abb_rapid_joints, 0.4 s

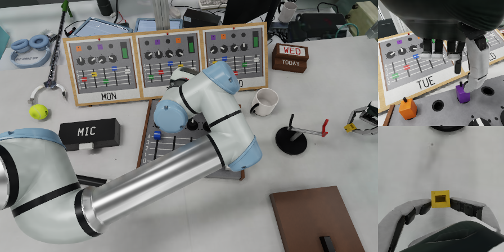R joints 65 -114 103 -173 -94 -85, 442 -683 58, -4 50 -87, 100 9 0, 24, tips 26 108 204, 29 146 205, 11 102 144, -14 105 142, -31 108 141. L joints -25 -169 -63 61 60 99, 608 -76 106, 0 1 -100, 98 -19 0, 46, tips -31 93 213, -34 151 215, -14 98 148, 10 103 143, 26 109 141. Camera 157 -4 779, 46 -5 -89, -12 -99 0
T_ROB_R: MoveAbsJ [65.4,-114.0,103.2,-173.5,-93.9,-84.6], vmax, fine, tool0;
T_ROB_R: g_MoveTo 24.4;
T_ROB_R: Set_thumb [25.9,107.6,203.8];
T_ROB_R: Set_index [29.2,145.7,204.6];
T_ROB_R: Set_middle [10.9,102.2,144.1];
T_ROB_R: Set_ring [-14.0,104.6,142.2];
T_ROB_R: Set_little [-31.4,107.9,141.3];
T_ROB_L: MoveAbsJ [-25.3,-168.7,-63.0,61.2,59.7,99.4], vmax, fine, tool0;
T_ROB_L: g_MoveTo 46.0;
T_ROB_L: Set_thumb [-30.8,92.9,213.5];
T_ROB_L: Set_index [-33.6,151.5,214.7];
T_ROB_L: Set_middle [-14.5,97.8,147.9];
T_ROB_L: Set_ring [9.7,103.4,143.3];
T_ROB_L: Set_little [26.4,108.7,140.7];

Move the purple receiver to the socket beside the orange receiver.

T_ROB_R: g_MoveTo 11.7;
T_ROB_R: Set_thumb [26.0,107.5,203.9];
T_ROB_L: MoveAbsJ [-24.8,-168.2,-61.5,59.2,59.3,99.3], vmax, fine, tool0;
T_ROB_L: g_MoveTo 52.6;
T_ROB_L: Set_thumb [-30.7,93.4,213.3];
T_ROB_L: Set_little [26.4,108.7,140.6];
